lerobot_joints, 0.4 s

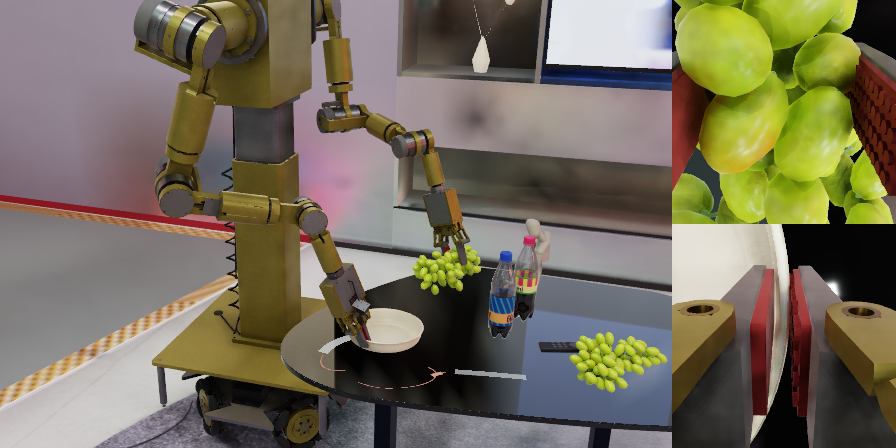R joints -110 94 -125 92 -14 -56 -125, 334 -216 61, 29 22 -93, -28 -91 -30, 6. L joints -98 -97 135 -75 5 65 -104, 497 156 139, 32 -18 -93, 77 -52 37, 45. Torso joints 130. Base. Camera 733 -1735 934, -28 90 -34, 96 30 0
{"right_j1.pos": -110.3, "right_j2.pos": 93.6, "right_j3.pos": -125.0, "right_j4.pos": 91.9, "right_j5.pos": -14.0, "right_j6.pos": -55.9, "right_j7.pos": -125.4, "right_grip.pos": 7, "left_j1.pos": -98.2, "left_j2.pos": -96.8, "left_j3.pos": 135.5, "left_j4.pos": -75.2, "left_j5.pos": 5.4, "left_j6.pos": 64.9, "left_j7.pos": -103.7, "left_grip.pos": 54, "t1.pos": 130.0, "forward.pos": 0.0, "left.pos": 0.0, "turn_left.pos": 0.0}

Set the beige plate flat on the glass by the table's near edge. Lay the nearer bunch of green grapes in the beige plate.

{"right_j1.pos": -111.3, "right_j2.pos": 96.0, "right_j3.pos": -132.7, "right_j4.pos": 89.0, "right_j5.pos": -17.2, "right_j6.pos": -56.2, "right_j7.pos": -128.7, "right_grip.pos": 0, "left_j1.pos": -95.9, "left_j2.pos": -96.8, "left_j3.pos": 143.8, "left_j4.pos": -77.7, "left_j5.pos": 5.9, "left_j6.pos": 66.7, "left_j7.pos": -100.5, "left_grip.pos": 0, "t1.pos": 130.0, "forward.pos": -0.3, "left.pos": 0.1, "turn_left.pos": 0.0}
